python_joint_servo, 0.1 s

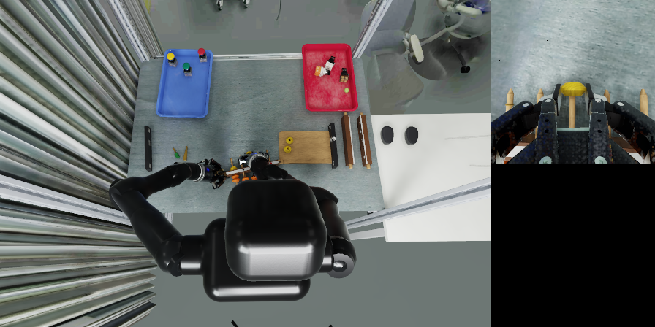R joints -35 -5 65 -80 41 46 45, 426 19 27, 51 23 -83, 25 -96 -11, 33. L joints -54 40 -101 -86 -42 -16 -11, 333 125 16, 14 -60 -79, 97 24 -1, 21. Camera 8 14 1247, 30 2 -96, 1 -100 -2
right.servo_j([-0.610, -0.090, 1.143, -1.403, 0.715, 0.798, 0.778])
right.gripper.move(0.033)
left.servo_j([-0.937, 0.700, -1.755, -1.506, -0.726, -0.288, -0.197])
left.gripper.move(0.021)

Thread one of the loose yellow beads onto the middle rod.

right.servo_j([-0.577, -0.096, 1.125, -1.431, 0.748, 0.804, 0.799])
right.gripper.move(0.000)
left.gripper.move(0.000)
